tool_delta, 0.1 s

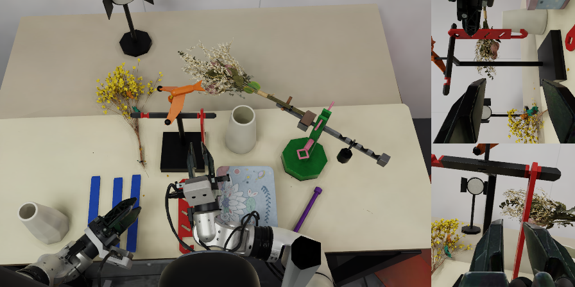R -40 677 341, -15 -27 95, 98 -14 12, 17. L -173 752 240, 71 1 70, -1 100 0, 49. Camera 864, 0 89 46, 100 1 0

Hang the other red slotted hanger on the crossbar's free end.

R497484486521500492533 L500500500500500500499
